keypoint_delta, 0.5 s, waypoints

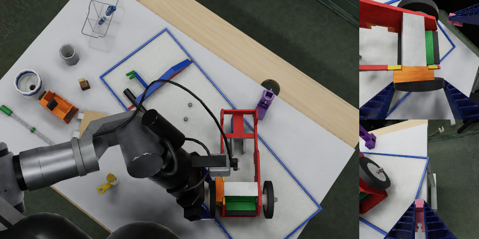R 242 1154 -12, 25 67 70, 81 25 -52, 15. L 69 1138 102, 57 77 -30, -2 -35 -94, 84. Camera 1197, 0 97 24, 100 0 0

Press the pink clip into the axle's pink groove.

R558485567469523479430527488 L500500500501514538499486462
